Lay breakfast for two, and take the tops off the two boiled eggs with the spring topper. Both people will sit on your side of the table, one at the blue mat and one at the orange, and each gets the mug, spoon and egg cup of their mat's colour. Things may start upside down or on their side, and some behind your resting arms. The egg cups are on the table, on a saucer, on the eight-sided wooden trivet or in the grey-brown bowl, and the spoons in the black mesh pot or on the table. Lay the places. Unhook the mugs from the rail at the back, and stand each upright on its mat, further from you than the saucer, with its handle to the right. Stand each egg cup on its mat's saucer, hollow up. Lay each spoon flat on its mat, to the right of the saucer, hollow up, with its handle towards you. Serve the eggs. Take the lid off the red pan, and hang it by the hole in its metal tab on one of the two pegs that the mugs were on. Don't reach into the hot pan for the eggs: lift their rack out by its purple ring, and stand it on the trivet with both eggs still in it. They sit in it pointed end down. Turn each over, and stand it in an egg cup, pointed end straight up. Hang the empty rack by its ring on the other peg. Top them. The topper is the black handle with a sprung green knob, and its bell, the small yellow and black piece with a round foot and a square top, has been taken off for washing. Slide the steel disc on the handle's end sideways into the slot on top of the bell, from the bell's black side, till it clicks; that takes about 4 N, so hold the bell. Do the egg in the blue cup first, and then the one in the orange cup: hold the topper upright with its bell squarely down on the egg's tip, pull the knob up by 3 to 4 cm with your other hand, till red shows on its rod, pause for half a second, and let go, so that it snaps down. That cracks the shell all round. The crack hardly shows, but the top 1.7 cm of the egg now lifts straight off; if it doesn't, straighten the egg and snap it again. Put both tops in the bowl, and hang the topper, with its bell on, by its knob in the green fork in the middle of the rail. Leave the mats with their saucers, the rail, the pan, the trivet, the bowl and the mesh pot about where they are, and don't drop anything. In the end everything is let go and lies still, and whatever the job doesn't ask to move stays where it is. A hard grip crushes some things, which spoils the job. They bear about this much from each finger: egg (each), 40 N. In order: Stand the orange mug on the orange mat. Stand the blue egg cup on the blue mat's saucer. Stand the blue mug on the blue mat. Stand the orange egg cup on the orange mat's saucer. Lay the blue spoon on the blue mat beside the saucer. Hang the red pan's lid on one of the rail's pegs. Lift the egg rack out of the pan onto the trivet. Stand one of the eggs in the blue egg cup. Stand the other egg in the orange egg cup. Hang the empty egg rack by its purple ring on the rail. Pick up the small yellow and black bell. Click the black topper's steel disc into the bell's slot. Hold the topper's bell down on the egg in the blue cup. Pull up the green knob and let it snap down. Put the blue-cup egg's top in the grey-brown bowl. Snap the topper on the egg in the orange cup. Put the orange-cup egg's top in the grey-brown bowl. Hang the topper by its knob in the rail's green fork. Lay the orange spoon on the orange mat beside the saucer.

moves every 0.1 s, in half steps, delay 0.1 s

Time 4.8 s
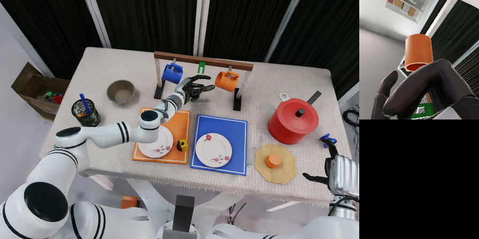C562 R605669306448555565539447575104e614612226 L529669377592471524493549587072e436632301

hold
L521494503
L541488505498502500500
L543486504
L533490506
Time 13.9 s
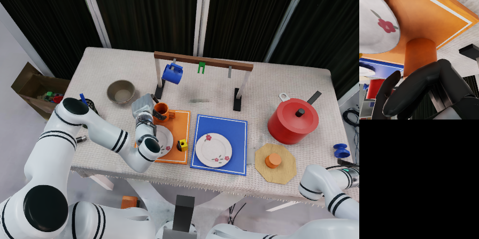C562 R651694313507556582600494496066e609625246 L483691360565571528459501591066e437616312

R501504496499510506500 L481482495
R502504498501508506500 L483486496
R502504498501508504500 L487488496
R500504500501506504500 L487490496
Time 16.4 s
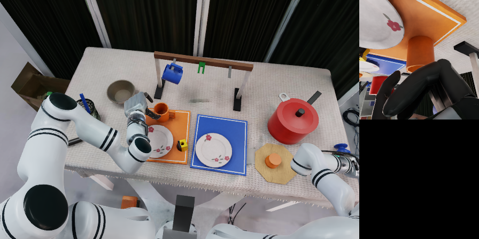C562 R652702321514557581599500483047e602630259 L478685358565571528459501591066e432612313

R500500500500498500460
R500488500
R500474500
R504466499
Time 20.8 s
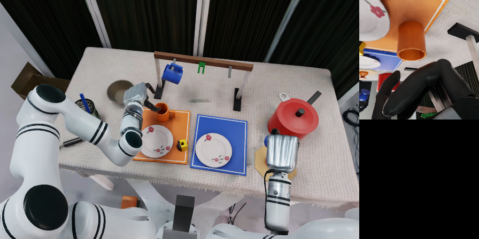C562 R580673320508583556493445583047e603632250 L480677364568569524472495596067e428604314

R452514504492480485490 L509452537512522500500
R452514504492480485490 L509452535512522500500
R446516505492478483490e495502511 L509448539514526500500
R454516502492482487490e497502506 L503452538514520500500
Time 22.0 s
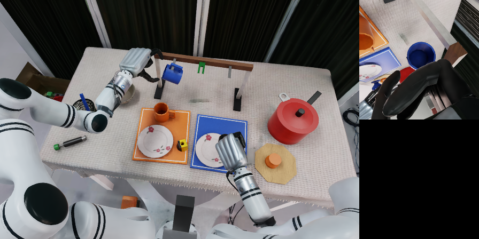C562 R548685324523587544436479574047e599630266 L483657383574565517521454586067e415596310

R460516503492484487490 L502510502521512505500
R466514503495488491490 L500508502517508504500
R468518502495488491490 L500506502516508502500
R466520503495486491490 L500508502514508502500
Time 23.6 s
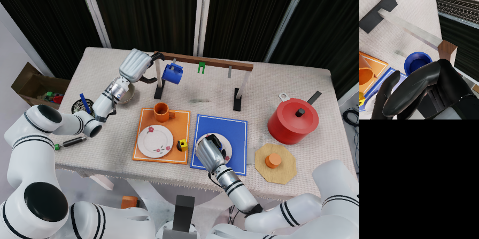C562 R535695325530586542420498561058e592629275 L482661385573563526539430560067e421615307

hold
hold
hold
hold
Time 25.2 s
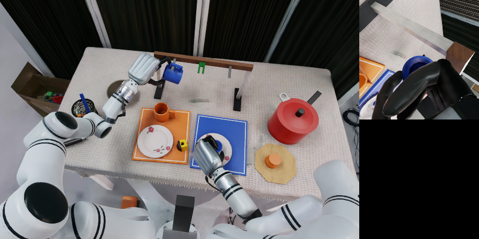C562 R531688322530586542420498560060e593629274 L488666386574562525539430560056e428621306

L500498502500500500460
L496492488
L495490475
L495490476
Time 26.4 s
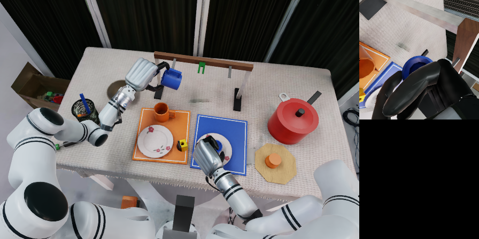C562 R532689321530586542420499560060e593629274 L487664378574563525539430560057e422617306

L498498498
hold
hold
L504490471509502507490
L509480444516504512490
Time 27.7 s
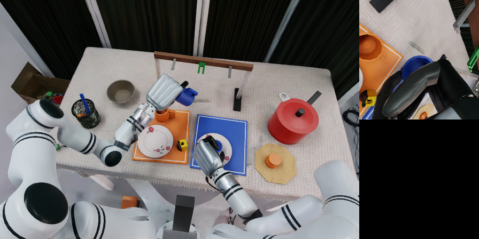C562 R532689321530586542420499560060e593629274 L501666362541581542563442551057e425613309

L557526488500488530490
L559526486502490530490
L557526488502490532490
R530494498492504503500 L549522489502490526490
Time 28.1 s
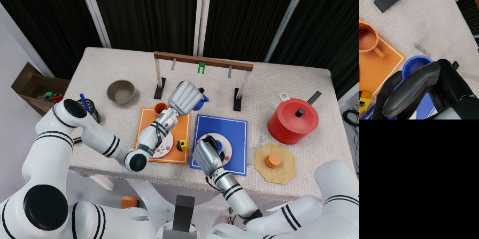C562 R532689321530586542420499560060e594628274 L512671361516587547572457555057e437616312

R560490494485508506500 L541520490501492520490
R576488494482510504500 L535520491501494520490
R548494496488504504500 L525512493500498514490
R548496496488504504500 L525512491498502514490
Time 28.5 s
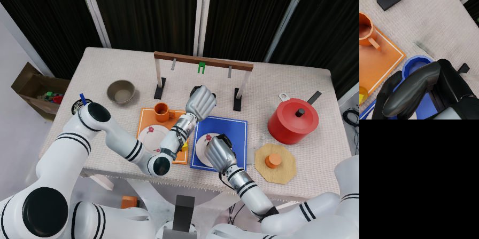C562 R542686320528590533423501564060e601619274 L520675359500587549575468558057e450619311

R557494492485506506500 L529518492498504518490
R574490494485510506500 L538522485497506521490
R546494496490506503500 L523514491498502514490
R546502496491504505500 L523514489496506513490
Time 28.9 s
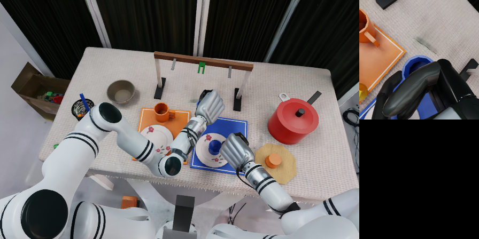C562 R554685319525594523426504568060e608607273 L525678357490587548580479556057e456618311

R557508490485506512500 L525518489494510517490
R580508493487508508500 L532522484493512519490
R548504496493504505500 L517512494495508511490
R548510496495506507500 L517516492495508511490
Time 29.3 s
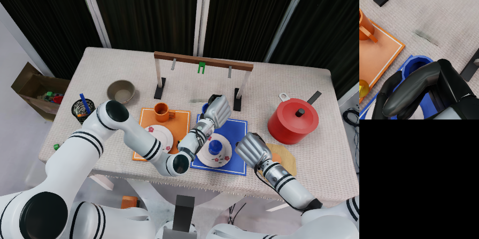C562 R565686318519597513430504571060e612597270 L530682354483587545585490551057e461616312

R555518492492508515500 L521524489496510515490e529480502
R572522494491508511500 L528528484494512515490e534480499
R546514496495504507500 L519520489496510513490
R536512497495504505500 L508514497497504506490
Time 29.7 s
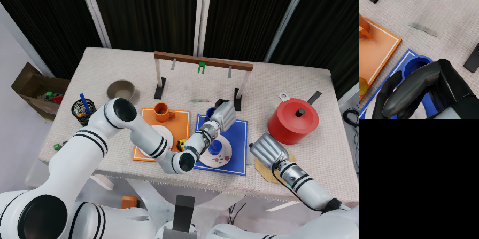C562 R576689317510599507434501575060e614593267 L534686352478587544589500545057e466613312

R534512495495504509500 L502512500
R536512497495504507500 L500512500
R528510496497502505500 L501512496
R522508499498502502500 L502508498
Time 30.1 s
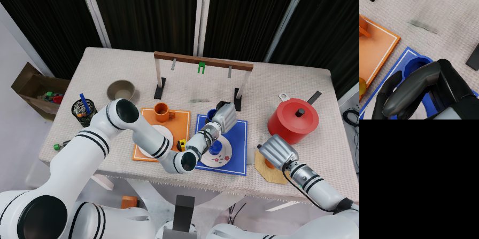C562 R583691316504600503436501577060e614592265 L535688352476587543590502544057e467613311

R518506500498502502500 L502508500500502502490e512494498
R514506500499502504500 L502506500e512492500
R514506498 L500504502
R514506498498502502500 L500504502
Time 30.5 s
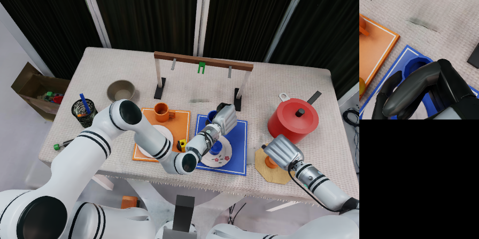C562 R587693316502600502437500578060e615592265 L535690351476587544590503543057e468613311

R510506499497502505500 L500506500
R508504501 L502504498
R504502499 L500502500500500500522
L500502500500500500522
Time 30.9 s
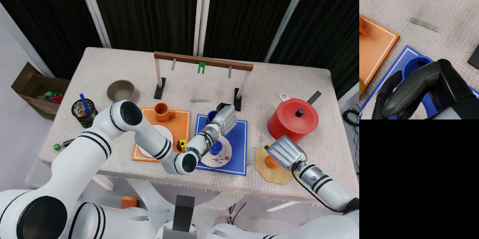C562 R589693315500600500438500578060e615592265 L535690351476587544590503544057e469613311

L500502500500500500518e506494501
L500502500500500500505e506492501
hold
hold
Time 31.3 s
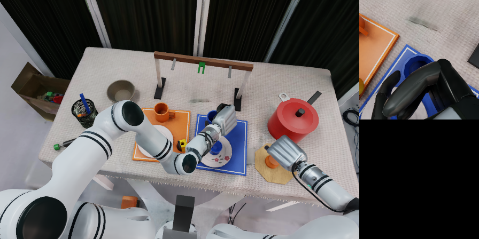C562 R589693315500600500438500578060e615592265 L535691351476587544590503543066e469613310

hold
hold
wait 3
R498506500
R498512500
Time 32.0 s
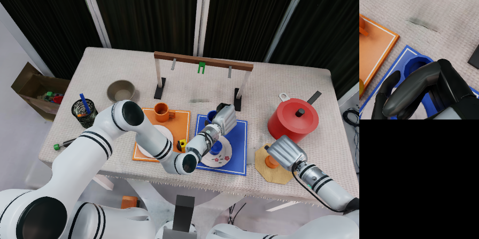C562 R588694315500600500438500578060e615593265 L535690352476587544590503544067e470613310

R498514500
R500512502
R500512502
R500514502
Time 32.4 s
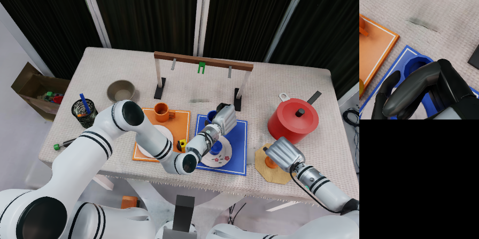C562 R588696315500600500438500578061e615595265 L535690352476587544590503544067e470613310

R498514502
R498512502
R498512502
R498512502
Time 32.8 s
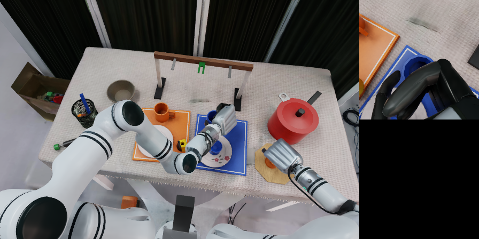C562 R588700315500600500437501578061e614598265 L535690352476587544590503544067e470613310

R499512504
R499512504
R498512502
R498510502
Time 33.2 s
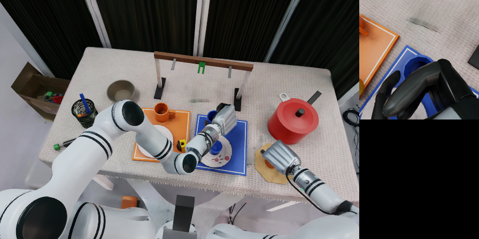C562 R588702314500600500437500578061e614601264 L535690352476587544590503544067e470613310

R501506504
R501502504
R501502504
R501502504
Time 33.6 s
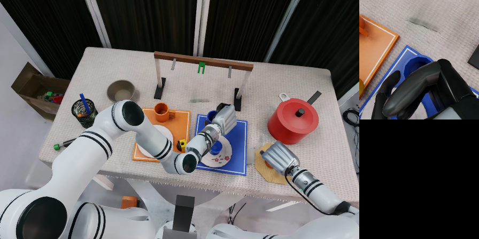C562 R588704314500600500438500578061e614603264 L535690352476587544590503544067e470613310

R500502502
R500500500
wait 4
R500498500
R500498500500500500460
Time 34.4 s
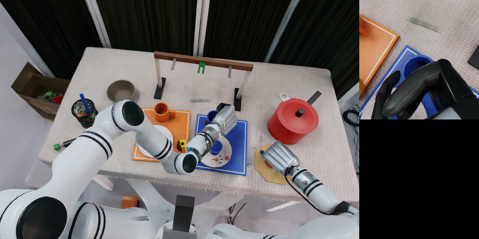C562 R588704315500600500438500578061e613603264 L535690352476587544590503544067e470613310

R500498500500500500460
R500498500500500500460
R500498500500500500460
R500498502500500500460
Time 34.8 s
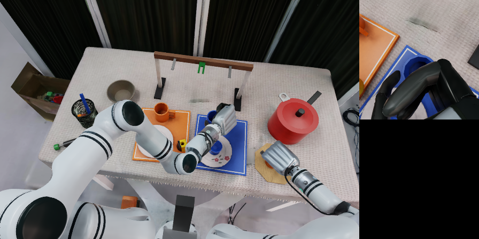C562 R587704314500600500438500578048e614602264 L535690352476587544590503544067e470613310

R500500502
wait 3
R498474500505498495490
R496448501513494492490
R494446503520490487490
R492460499526486480490
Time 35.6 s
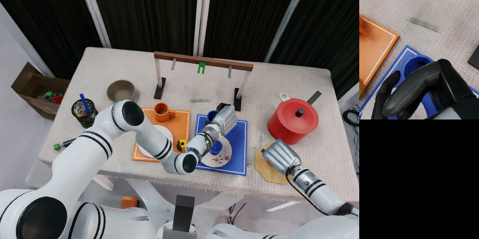C562 R587697315505600507435498576048e615600263 L535690352476587544590503544067e470613310

R487472496525486478490
R486476498526486480490
R484476498528484480490
R486476500528484480490 Le508488501
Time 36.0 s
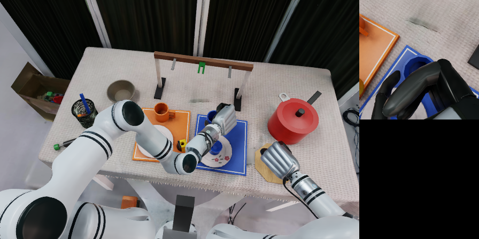C562 R586691315520594527427496568048e615602260 L535690352476587544590503544067e470612310

R486476498528486480490 Le510488501
R488476498528486480490
R484478498525484478490
R484478500525484478490
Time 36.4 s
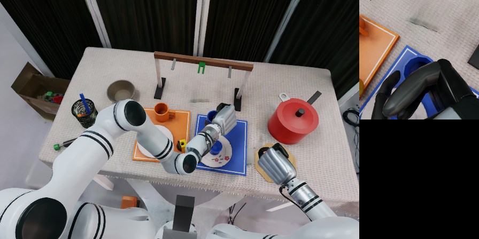C562 R583686316530582548419496559048e615607256 L535690352476587544590503543067e471612310

R476480503525484478490
R473480506525486476490
R461482513523486475490
R458484520523486473490
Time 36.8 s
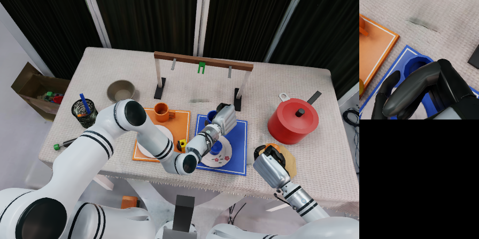C562 R579681317538565565413501549048e614611256 L535690351476587544590503543067e471611310

R451486523521486473490
R449488523518488471490 Le508490501
R447488523518488471490 Le510488501
R449488525518488471490
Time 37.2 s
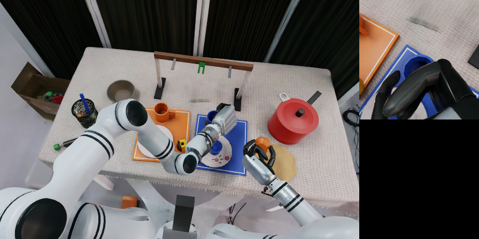C562 R570678321544545578410514542048e612614258 L535691351476587544590503544067e471610311

R453490523519488475490 L497470492494502499500
R456490520517490477490 L492442485490504497500
R468494516512492482490 L493440491492504497500
R470494516510494485490 L481444496488504498496
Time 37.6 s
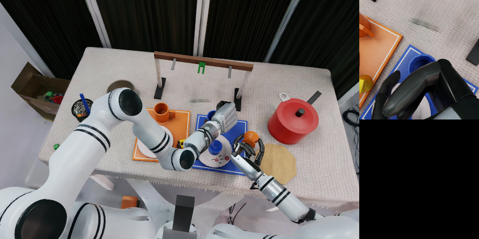C562 R561676326544526586411526538048e610616262 L534684350478589540591504542067e468603314

R468492516513492480490 L469440498482506498500
R466492515512492482490 L462434505479506497500
R468492516512492482490 L460438503477506497500
R466492517512492482490 L456442504477506497500
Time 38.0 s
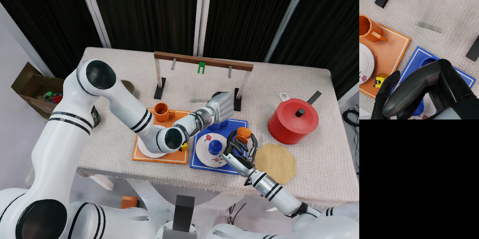C562 R555674329542512590413535536048e608617264 L529671349481593530593507536067e457587318

R466490517514492482490e495506505 L454442506477506495500
R477494509509496489490e498504498 L470462504486504498500
R477494509508494487490 L466466505484506498500
R470494514512492482490 L457462498473508496500
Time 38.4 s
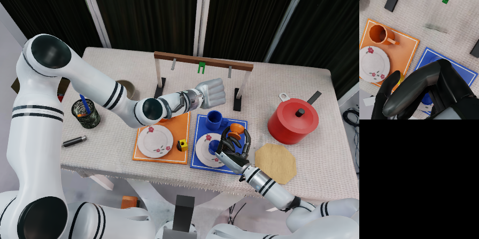C562 R549673332538499592416542535048e607618266 L521661351484597519595509531067e443573317

R466490517512492482490 L449454511475506495500
R460490520515492478490 L473474506488504498500
R455488524519490473490 L492494499
R451488525518488471490 L501502492
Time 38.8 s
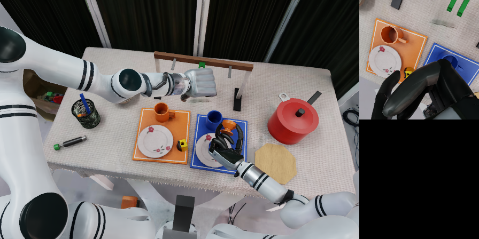C562 R542671335531483594422552535048e605618269 L514655352487599508596510526067e431566313

R451488525518488471490 L501502494
R449488525518488471490 L499502496
R449488525520488471490
R451488525520488471490
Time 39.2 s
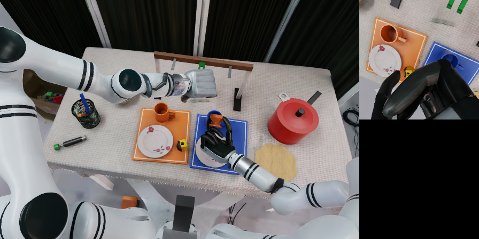C562 R532668340516464592432563537048e602617274 L514655352487599507596510525067e431566313

R451488525518488471490
R455488526517490474490
R459490524515490478490
R468494518512492482490
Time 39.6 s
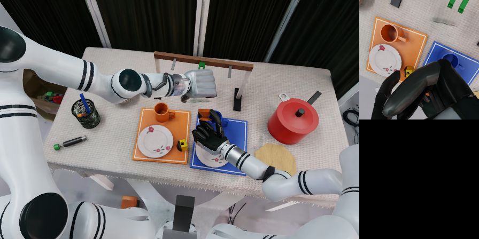C562 R522666345500449586443571541048e599616279 L514655351487599507596511526067e431566313

R476496515508494487490
R480498515507496489490
R484498512507496491490
R487498510503498494490
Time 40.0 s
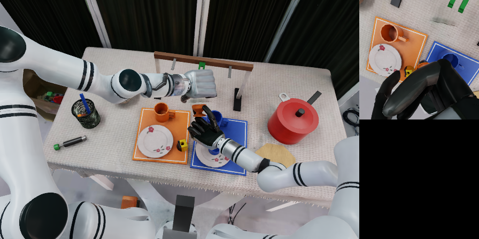C562 R518665348491444583448574544048e596614283 L514655351487599507596511526067e431566313

R487498510503498494490
R487498510503498495490
R487498510505498493490
R487498508505498493490
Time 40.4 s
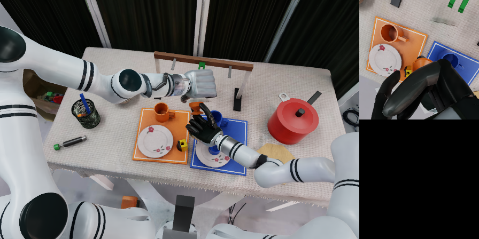C562 R515665350487443581451575545048e595614285 L514655351487599507596511526067e431566313

R493498505
hold
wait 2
L502512502
L502522502498502502500
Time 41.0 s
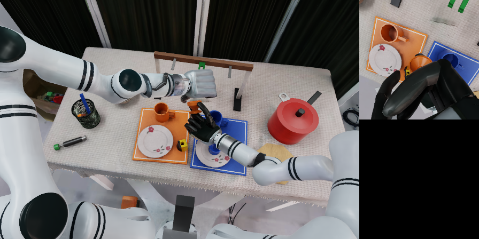C562 R514665351485442580453575546048e594614285 L514655351487599507596511526067e432566313

L500526502
L500522502
L500516500500502500500
L500512502
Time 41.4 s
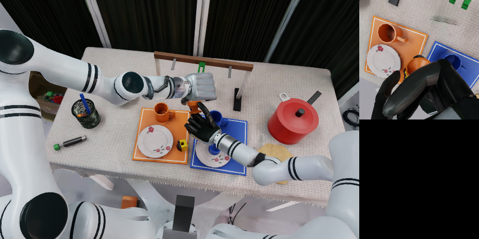C562 R514664351485442580453575546048e594614285 L514660352486599506596512525067e432569314

L500512502500502502500
L500516500
L500516500
L498512500
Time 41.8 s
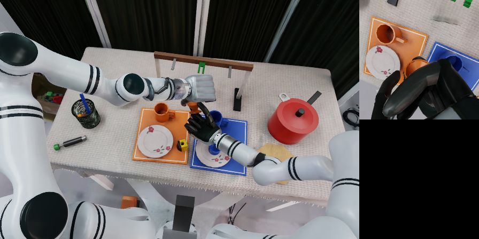C562 R514664351485442580453575546048e594614285 L514662352486599506596513524067e432571315

L498504502500502500460
L500502502500502500460
L502500502500500500460
L502500500500500500460
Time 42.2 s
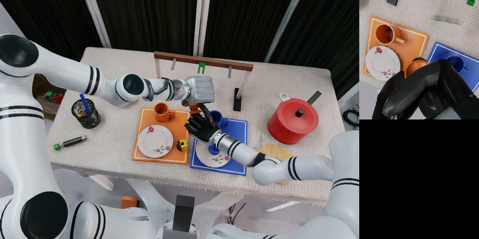C562 R514664351485442580453575546048e594614285 L514663352486599506596513523048e432572315

L502500500500500500460
hold
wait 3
R500500500500498500524
R500500500500498500524
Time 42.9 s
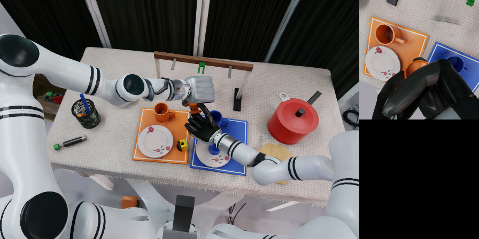C562 R514664351485442580453575546048e594614285 L514663352485599506596513524048e432572315

R500500498500500500520
R502502500500500500507
R502502502498500500505
hold
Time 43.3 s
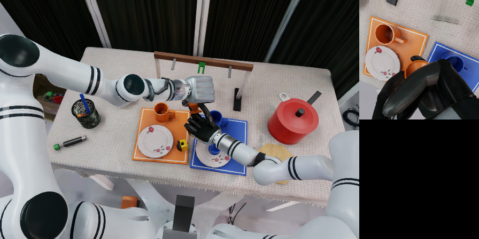C562 R514664351485442580452575546060e594614285 L514663352485599506596513523048e432572315

hold
R505516475
R509532450
R506528459
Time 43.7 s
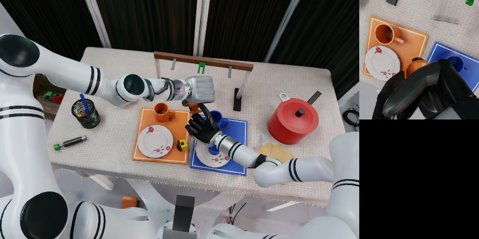C562 R515666348484441580453575546060e595614285 L514663352485599506596513523048e432573315

R519512491493502493500 L478516489516502500490
R534506512488504484500 L459530479533504502490
R549488507497496490500 L451540468534504501490
R556460498511486505500 L452538472534504501490
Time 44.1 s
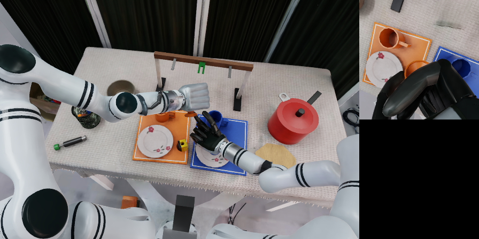C562 R520669346481447583457580542060e598612283 L509666350485597521597510523048e426580315

R535470493514486502500 L469528480518502502490
R507490493508492497500 L471524482520502501490
R497498496 L459528479533504502490
L449544465534504501490
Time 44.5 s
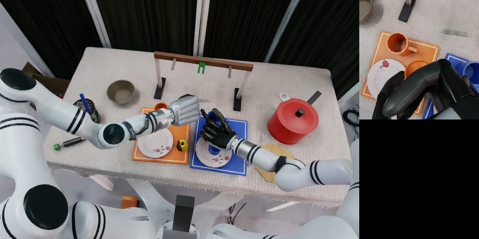C562 R526665345477442578454577543060e601608281 L502672346484590541597507521048e419594312

L451538468536506501490
L452538470537506503490e466580446
L452538470537504503490
L454540470537504503490
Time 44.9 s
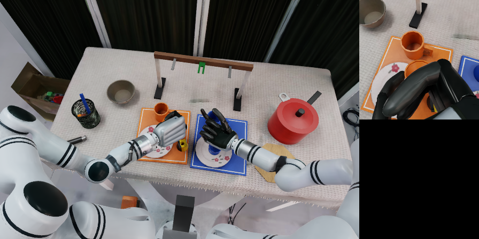C562 R526665345477442578454577543060e601608281 L491680340485576563598503519048e411612302

L456538470535506503490
L473524479522504501490
L480520485516504500490
L480522487518502500490
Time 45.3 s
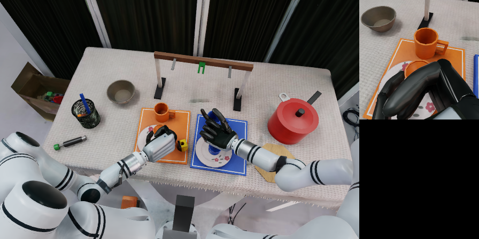C562 R526665345477442578454577543060e601608281 L484687335486561578599501517048e409623292

L476526485516502502490
L484518488512502500490
L487514494510502501490
L493514495
